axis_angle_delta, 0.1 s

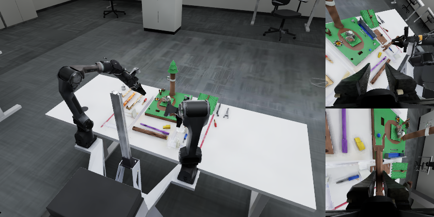R 294 -156 126, 61 17 -77, 78 2 62, 17. L 289 85 229, 23 -64 -73, -65 -66 38, 38. Camera -614 -423 926, 72 31 -62, 38 -92 -1

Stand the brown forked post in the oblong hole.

right position: -1.1 4.9 3.4; rotation: 0.16 -0.68 0.72 20.7; gripper: 0.0
left position: -0.1 -0.1 0.1; rotation: 0.30 0.74 -0.60 0.1; gripper: 3.8
